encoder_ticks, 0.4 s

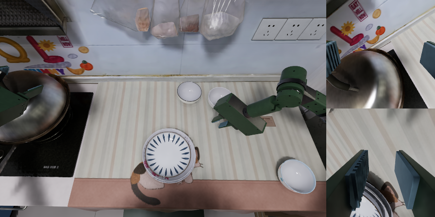R joints -6 50 19 -106 87 84 98, 466 -218 103, 20 32 -93, -50 -78 -38, 29. L joints -13 56 -47 -124 -73 123 -39, 456 365 372, 79 -3 -61, -34 -85 -41, 86. Camera 183 -15 718, 49 2 -87, 2 -100 -1
1979,2614,2263,843,3042,2999,3161,29,1905,2681,1509,636,1222,3442,1609,86

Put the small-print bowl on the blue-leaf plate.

2030,2669,2240,1068,3002,3125,3278,30,1905,2681,1509,636,1222,3442,1609,86
